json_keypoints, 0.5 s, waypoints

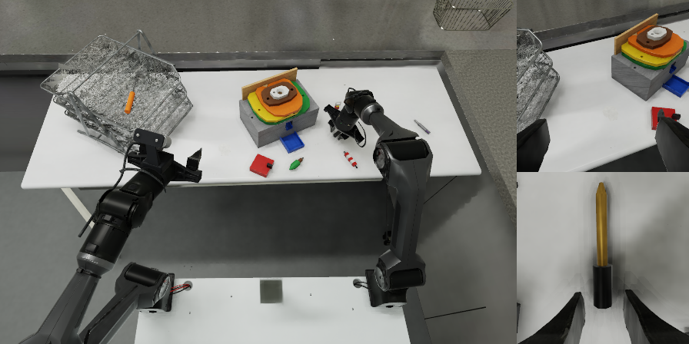R 487 -246 25, 21 2 -98, -75 -64 -17, 29. L 251 207 293, 84 -27 -46, -32 -95 -2, 84. Camera -141 47 895, 49 -2 -87, -3 -100 1
{"right": {"points": [461.4, -248.7, 142.7, 505.0, -230.7, 29.8, 468.5, -261.9, 21.2]}, "left": {"points": [150.2, 239.0, 349.0, 235.2, 157.5, 292.2, 267.8, 255.8, 294.5]}}

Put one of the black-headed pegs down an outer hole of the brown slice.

{"right": {"points": [463.2, -246.8, 134.0, 508.4, -228.9, 21.6, 472.4, -260.0, 12.6]}, "left": {"points": [150.2, 239.0, 349.0, 235.2, 157.6, 292.1, 267.8, 255.8, 294.5]}}
